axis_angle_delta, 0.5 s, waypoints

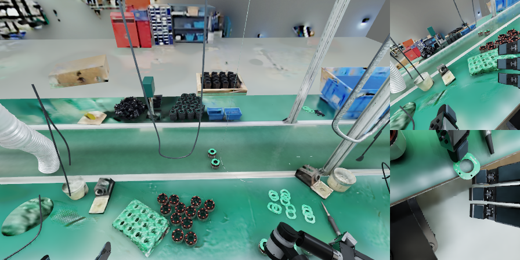R 217 -528 2, 14 16 -98, 88 44 20, 35, tips -110 -67 129, -106 -108 129, -80 -125 131, -56 -142 124. L 218 409 141, 89 29 -35, 30 -95 -3, 114, tips -111 41 144, -161 175 130, -136 197 130, -109 215 122. Base. Camera 41 2 819, 75 0 -66, 0 -100 0

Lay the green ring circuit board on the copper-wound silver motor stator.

right position: 0.1 0.0 0.6; rotation: -0.48 0.87 0.09 11.1; gripper: 3.4; thumb: -0.2 0.0 0.0; index: 0.0 0.0 0.0; middle: 0.0 0.0 0.0; ring: 0.0 0.1 0.0
left position: 0.0 0.0 0.0; rotation: -0.74 -0.66 -0.13 0.1; thumb: 0.0 0.0 0.0; index: 0.0 0.0 0.0; middle: 0.0 0.0 0.0; ring: 0.0 0.0 0.0
base: 0.0 0.0 -0.1
